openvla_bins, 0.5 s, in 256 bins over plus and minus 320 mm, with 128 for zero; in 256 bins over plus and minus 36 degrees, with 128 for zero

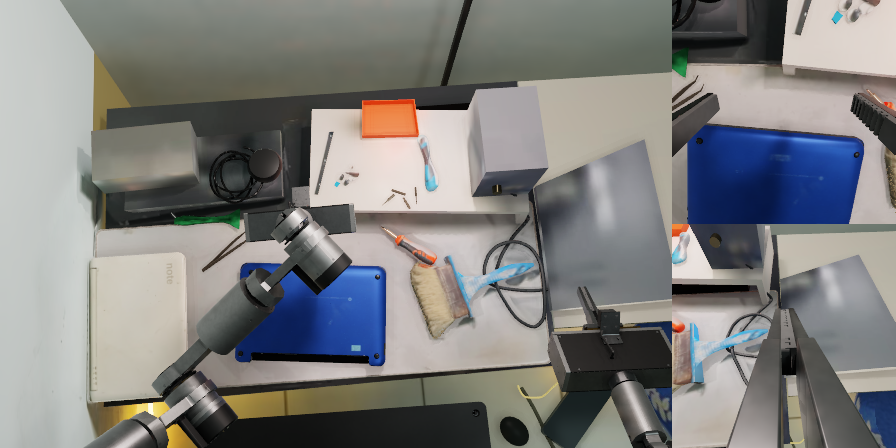R 390 112 1135, -3 -60 80, 100 -4 1, 0. L -47 -6 1219, 4 -2 100, 99 -9 -4, 92. Camera 1310, 0 -26 -97

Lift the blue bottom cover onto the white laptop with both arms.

128 128 128 128 128 128 0 134 145 144 110 123 151 255
